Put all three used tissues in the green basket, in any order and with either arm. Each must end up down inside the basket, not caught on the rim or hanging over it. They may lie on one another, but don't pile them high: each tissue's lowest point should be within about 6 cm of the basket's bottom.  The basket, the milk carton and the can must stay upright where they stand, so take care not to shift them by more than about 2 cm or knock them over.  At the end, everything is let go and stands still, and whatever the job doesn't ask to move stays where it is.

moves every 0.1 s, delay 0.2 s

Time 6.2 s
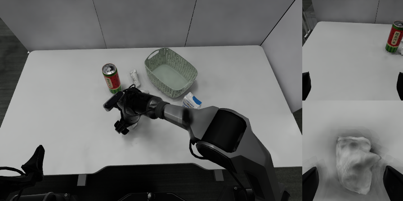C562 R480666313489599511564499577076 L422605272491544589599499511100

R499503506
R499502506502500502495
R499501505502500502495
R500501505501500501492
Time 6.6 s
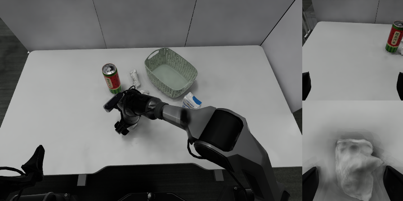C562 R480668314489599511564499577076 L422605272491544589599499511100

R500501505501500501492
R501501504501500501492
R500500503501500501492
R500500501501500500492
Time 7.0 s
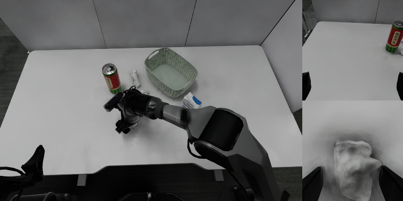C562 R480669314488599511564499577065 L422605272491544589599499511100

R500499501500500500492
R500499500500500500492
R500499500500500500492
R500499500500500500492
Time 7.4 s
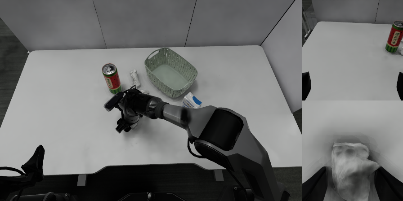C562 R480669315487598512564499577055 L422605272491544589599499511100

R500499500500500500492
R500500500500500500492
R500500500500500500492
R500500500500500500495
